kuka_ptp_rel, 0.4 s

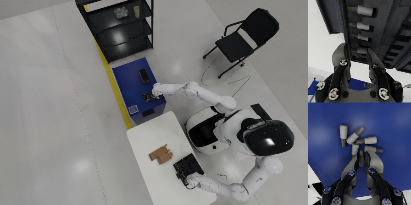R joints -151 38 91 -42 57 -20 38, 430 -694 162, 24 -14 -96, -28 -96 7, 14. L joints 3 -70 21 -58 41 -29 -49, 527 193 36, 22 12 -97, -97 -4 -22, 32. Camera 641 -246 1531, -15 -27 -95, -88 48 0

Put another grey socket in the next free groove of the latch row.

R: PTP_REL {A1 0.09, A2 -0.01, A3 -0.02, A4 0.03, A5 0.00, A6 -0.01, A7 0.08}
R: GRIP(2.0)
L: PTP_REL {A1 -0.02, A2 -0.12, A3 0.15, A4 -0.02, A5 0.12, A6 0.32, A7 -0.29}
L: GRIP(46.7)
